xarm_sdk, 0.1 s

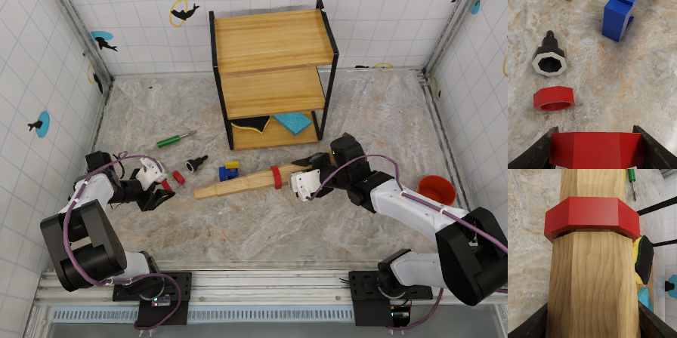R 274 -80 123, 44 68 -59, 69 16 70, 53. L 257 284 80, 40 -61 -68, -82 -57 2, 52. Camera -179 5 951, 49 3 -87, 0 -100 -4
right.set_servo_cartesian([274.2, -80.0, 123.4, 129.7, -23.6, 129.1])
right.set_gripper_position(475)
left.set_servo_cartesian([256.9, 283.8, 80.2, 178.7, -46.8, -54.5])
left.set_gripper_position(461)

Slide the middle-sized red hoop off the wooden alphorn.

right.set_servo_cartesian([274.2, -80.1, 123.4, 129.7, -23.6, 129.1])
right.set_gripper_position(366)
left.set_servo_cartesian([287.9, 311.6, 57.2, 182.8, -47.1, -47.3])
left.set_gripper_position(369)
